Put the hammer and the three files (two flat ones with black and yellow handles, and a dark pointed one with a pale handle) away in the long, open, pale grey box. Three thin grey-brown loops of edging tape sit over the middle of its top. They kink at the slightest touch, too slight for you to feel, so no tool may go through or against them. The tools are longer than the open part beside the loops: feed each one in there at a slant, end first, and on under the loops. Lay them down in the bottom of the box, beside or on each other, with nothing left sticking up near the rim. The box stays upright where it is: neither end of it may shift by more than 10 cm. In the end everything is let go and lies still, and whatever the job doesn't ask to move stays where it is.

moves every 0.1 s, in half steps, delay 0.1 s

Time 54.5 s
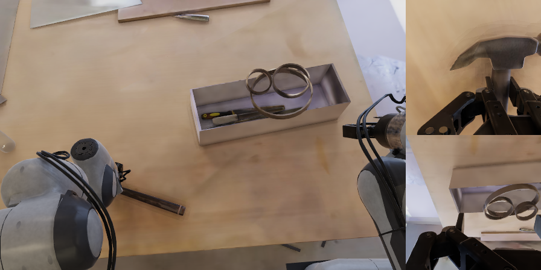C565 R603684343499586551400502494088e597645191 L430773332498600500529501596025e441620261

L569320590509470525490
L570324592506466529490
L566330592506466531490
L562334593504464533490
L562338597504464533490
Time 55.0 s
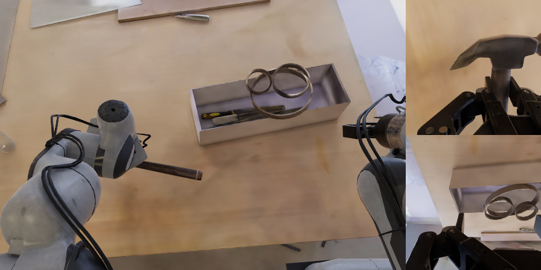C565 R603684343499586551400502494088e597645191 L444747348484599501512500599025e446617249

L563342603501462534490
L566346610499460534490
L567360616497460534490
L569372620497458534490
L565392618496460534490
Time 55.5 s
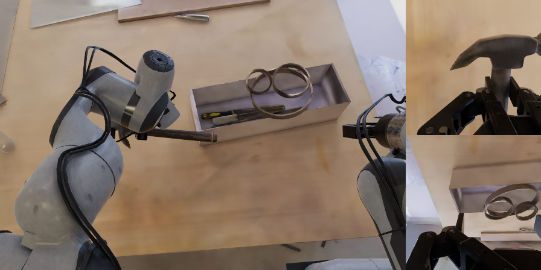C565 R603684343499586551400502494088e597645191 L456722364467594496491501600025e449619257

L562404613496462532490
L555418602496466530490
L548426593496468528490
L536436575497472524490
L526440562497476520490
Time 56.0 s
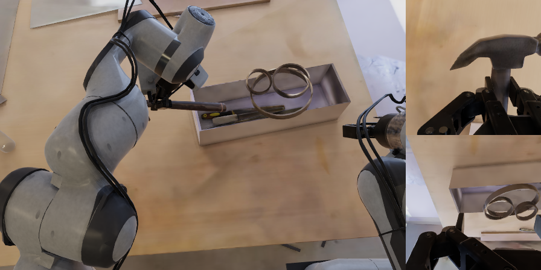C565 R603684343499586551400502494088e597645191 L467713379456589486474502597025e452626278

L515446542500482516490
L504450527502488512490
L498452514503490510490
L493452505503492510490
L492452501505494511490
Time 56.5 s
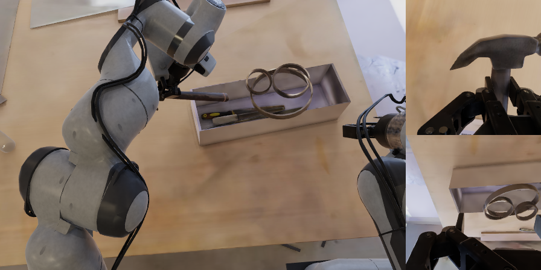C565 R603684343499586551400502494088e597645191 L470712384455587482469503595025e454632288

L494452501505494511490
L494454499505494511490
L494454499505494511490
L503470504505494511490
L513486508505494511490
L528512514506494513490
L540532521508496513490
L549544529509496511490
